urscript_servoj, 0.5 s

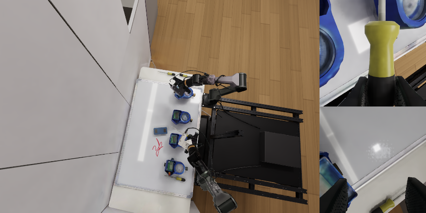R joints 3 66 -49 -4 45 -64, 293 -307 214, 51 -2 -86, 79 -38 48, 46. L joints -50 71 -48 -26 45 -21, 145 35 200, 2 -57 -82, -25 -80 55, 21. Camera 342 119 1288, 4 -24 -97, -99 -16 0
servoj([0.0475, 1.1525, -0.8558, -0.0656, 0.7845, -1.1112]) # right
rq_move(139) # right
servoj([-0.8670, 1.2381, -0.8356, -0.4584, 0.7789, -0.3620]) # left
rq_move(203) # left

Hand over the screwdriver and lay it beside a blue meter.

servoj([-0.1961, 1.4091, -1.0221, 0.0045, 0.8581, -0.9832]) # right
rq_move(137) # right
servoj([-0.9320, 1.0235, -0.6991, -0.1053, 0.8376, -0.7673]) # left
rq_move(255) # left
